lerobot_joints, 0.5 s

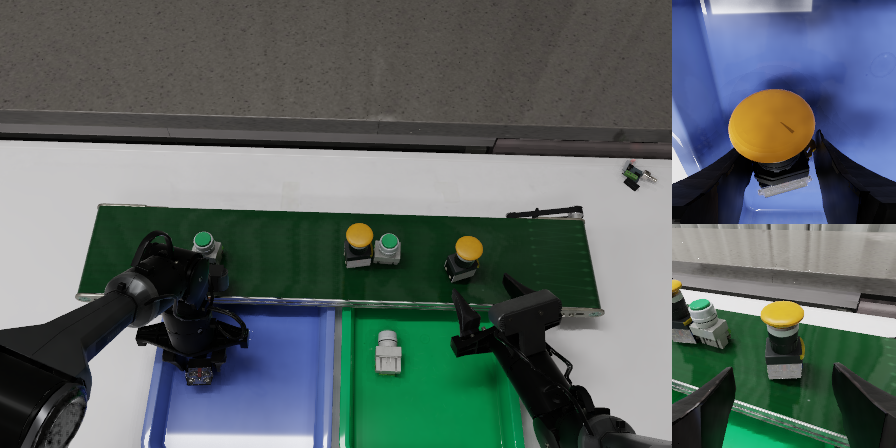R joints 2 92 -13 -20 -57 8, 332 -216 122, 91 30 -29, 31 -95 0, 66. L joints -20 108 -58 -7 57 -16, 252 167 30, -21 0 -98, 0 -100 0, 42. Camera 17 -7 871, 48 -1 -88, 1 -100 2
{"right_j1.pos": 1.9, "right_j2.pos": 91.8, "right_j3.pos": -12.7, "right_j4.pos": -20.3, "right_j5.pos": -56.7, "right_j6.pos": 7.8, "right_grip.pos": 66, "left_j1.pos": -20.0, "left_j2.pos": 108.5, "left_j3.pos": -58.3, "left_j4.pos": -6.9, "left_j5.pos": 56.6, "left_j6.pos": -16.0, "left_grip.pos": 42}

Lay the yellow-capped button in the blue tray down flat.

{"right_j1.pos": 1.9, "right_j2.pos": 91.8, "right_j3.pos": -12.7, "right_j4.pos": -20.3, "right_j5.pos": -56.7, "right_j6.pos": 7.8, "right_grip.pos": 66, "left_j1.pos": -20.4, "left_j2.pos": 106.1, "left_j3.pos": -57.7, "left_j4.pos": -7.1, "left_j5.pos": 63.1, "left_j6.pos": -16.4, "left_grip.pos": 55}
